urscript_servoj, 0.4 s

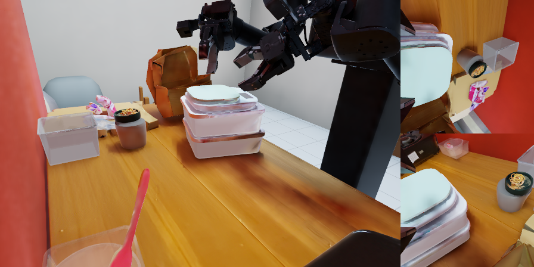R joints 29 -13 -24 -132 -142 45 -79, 288 -209 219, 44 53 -73, -60 -43 -67, 68. L joints 19 1 -14 -144 60 76 33, 294 -35 221, 53 -60 -59, -34 -80 50, 76. Camera 659 462 341, -42 -81 -41, -89 46 2
servoj([0.5007, -0.2335, -0.4160, -2.3037, -2.4784, 0.7806, -1.3838]) # right
rq_move(92) # right
servoj([0.3309, 0.0232, -0.2484, -2.5112, 1.0386, 1.3286, 0.5820]) # left
rq_move(73) # left

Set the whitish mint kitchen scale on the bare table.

servoj([0.4859, -0.2157, -0.3206, -2.3333, -2.2404, 0.6698, -1.3617]) # right
rq_move(132) # right
servoj([0.2153, 0.0099, -0.2548, -2.3381, 1.1659, 1.3263, 0.7007]) # left
rq_move(75) # left
